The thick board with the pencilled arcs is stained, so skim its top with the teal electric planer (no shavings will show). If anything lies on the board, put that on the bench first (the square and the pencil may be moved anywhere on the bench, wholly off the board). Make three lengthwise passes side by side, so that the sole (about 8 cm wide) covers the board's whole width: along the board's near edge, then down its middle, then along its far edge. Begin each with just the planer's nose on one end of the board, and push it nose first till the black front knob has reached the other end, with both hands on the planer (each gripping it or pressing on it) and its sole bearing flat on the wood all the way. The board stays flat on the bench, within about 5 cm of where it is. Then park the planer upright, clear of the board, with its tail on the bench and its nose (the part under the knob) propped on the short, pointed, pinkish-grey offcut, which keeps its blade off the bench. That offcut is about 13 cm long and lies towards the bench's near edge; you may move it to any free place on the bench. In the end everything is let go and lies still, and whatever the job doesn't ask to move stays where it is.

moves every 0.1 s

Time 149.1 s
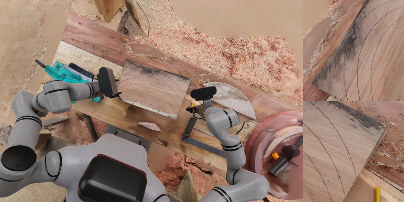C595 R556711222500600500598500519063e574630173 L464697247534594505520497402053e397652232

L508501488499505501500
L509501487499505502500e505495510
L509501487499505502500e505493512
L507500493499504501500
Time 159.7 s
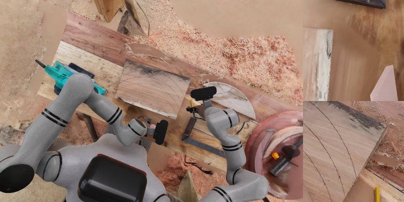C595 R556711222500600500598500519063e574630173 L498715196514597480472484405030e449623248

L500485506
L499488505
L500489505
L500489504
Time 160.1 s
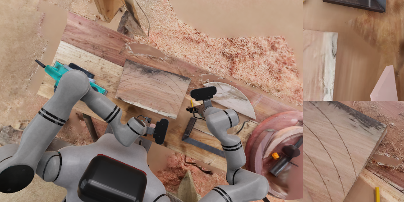C595 R556711222500600500598500519063e574630173 L497711198514597480472484405030e448620250

L500492502
L500497501
hold
hold
L501499503499498500490e497500502
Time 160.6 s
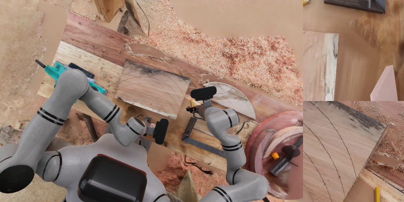C595 R556711222500600500598500519063e574630173 L497709199514597480472484405030e447619251

L503497513498493499490e488502506
L505495527497485498490e475504512
L503494542496477497490e462506516
L497495556496471497490e449507517
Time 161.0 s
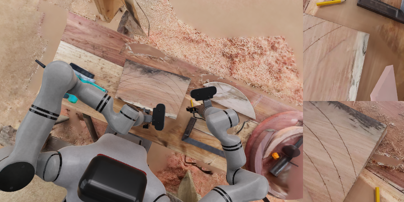C595 R556711222500600500598500519063e574630173 L499707211522595479495480402030e436621255

L487498568497467497490e440507514
L473501576497465498490e432506509
L458505579498463500490e428505502
L444508577499463502490e428502494
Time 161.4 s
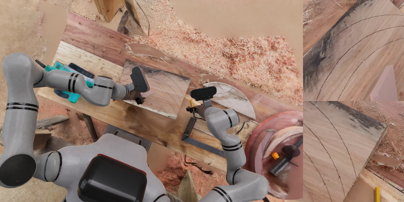C595 R556711222500600500598500519063e574630173 L487708241531594489542476412030e410623258

L433509568500465503490e431498488
L426509559501468504490e436495483
L426508547502472505490e446492480
L433506536502477506490e457491481
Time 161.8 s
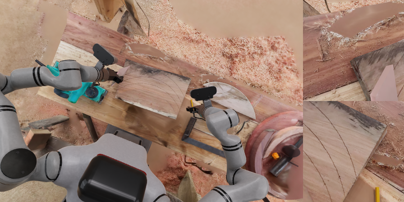C595 R556711222500600500598500519063e574630173 L459711263527596504576481438030e387621252

L448503524502484505490e469492484
L468502513501490503490e481495489
L486501504500496501490e491498495
L497500501
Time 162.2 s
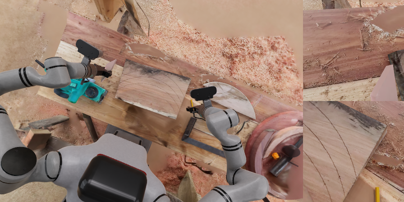C595 R556711222500600500598500519063e574630173 L448712268522597508584485448030e380619249

hold
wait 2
L501504500
L500509500
L499513499
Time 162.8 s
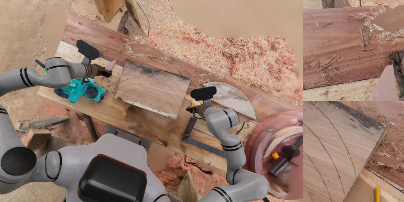C595 R556711222500600500598500519063e574630173 L448714268523597508584485448030e380620248

L499513499
L500511499
L500508499
L500508499
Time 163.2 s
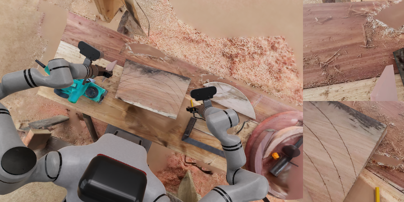C595 R556711222500600500598500519063e574630173 L447718267523597508584484448030e380623247

L499508500
L499508500
L500507499
L500507499
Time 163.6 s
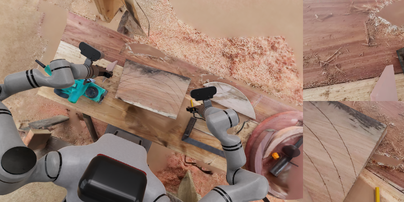C595 R556711222500600500598500519063e574630173 L447721267523597508584484448030e380624247

L500506499
L500505500
L500505500
L500505500
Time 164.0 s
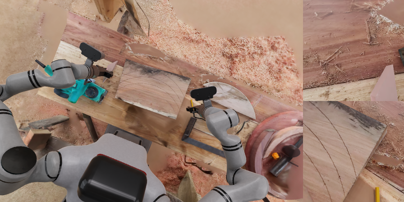C595 R556711222500600500598500519063e574630173 L447723267523597508584484448030e380626246

L500505499
L500505499
L500505499
L500505500
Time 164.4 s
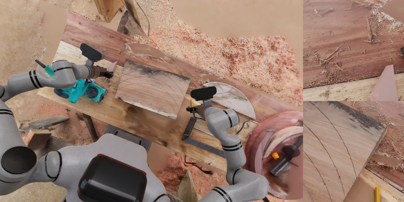C595 R556711222500600500598500519063e574630173 L447724267523597508584484448030e381627246

L500505500
L500505500
L500503499
L500503499
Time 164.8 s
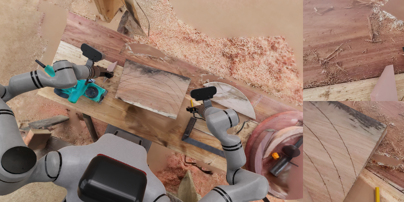C595 R556711222500600500598500519063e574630173 L447726267523597508584484448030e381627246

L500503500
L501502500
hold
hold
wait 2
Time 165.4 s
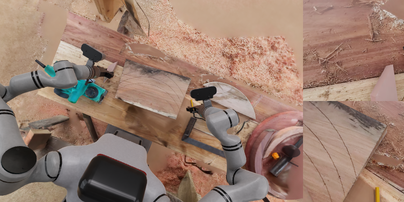C595 R556711222500600500598500519063e574630173 L447726267523597508584484448030e381628246

L500501500500500500517
L500501500500500500517
L500500500500500500515
hold
